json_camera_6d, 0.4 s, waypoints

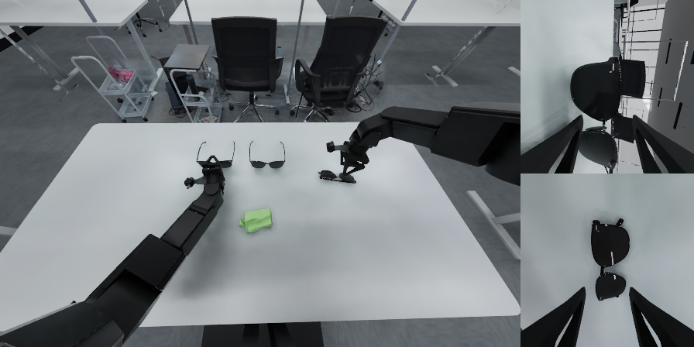R 336 -22 619, -6 66 75, 17 -73 66, 55. L -192 -43 650, -19 -71 67, -1 -68 -73, 61. Base. Camera 590, 1 -50 -87
{"right": {"position": [0.336, -0.022, 0.619], "rotation": [-0.984, -0.165, 0.070, 0.170, -0.731, 0.661], "gripper": 0.055}, "left": {"position": [-0.192, -0.043, 0.650], "rotation": [-0.981, 0.145, -0.128, -0.005, -0.684, -0.729], "gripper": 0.061}, "base": [0.000, 0.000, 0.000]}

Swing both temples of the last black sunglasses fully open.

{"right": {"position": [0.335, -0.019, 0.621], "rotation": [-0.986, -0.150, 0.074, 0.161, -0.729, 0.666], "gripper": 0.057}, "left": {"position": [-0.192, -0.040, 0.651], "rotation": [-0.981, 0.144, -0.129, -0.006, -0.687, -0.727], "gripper": 0.061}, "base": [0.000, 0.000, 0.000]}
